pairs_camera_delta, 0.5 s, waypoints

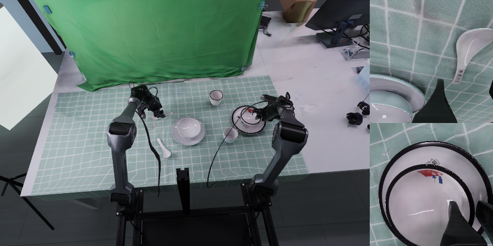R 409 -28 1128, -12 26 96, 96 26 5, 29. L -132 -65 1160, 37 37 85, -32 -81 49, 61. Camera 1022, -2 -50 -86

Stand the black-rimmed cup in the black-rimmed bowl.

R: position x=-32 y=-47 z=-33 rotation rx=+0.4 ry=+0.1 rz=-5.6 grip=+1 | L: position x=+0 y=+0 z=+0 grip=+1
